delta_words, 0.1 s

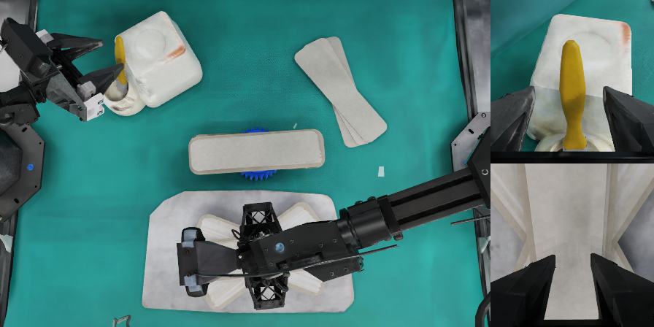R 26 736 -3, -1 100 1, -11 -1 99, 26. L -229 665 316, 69 39 62, 66 1 -75, 50. Camera 811, 0 98 20, 100 0 0

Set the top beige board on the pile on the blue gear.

R right 40 up 11 away 2 tipleft 3 close 1 L left 12 up 6 near 18 tipnear 1 cw 1 open 1
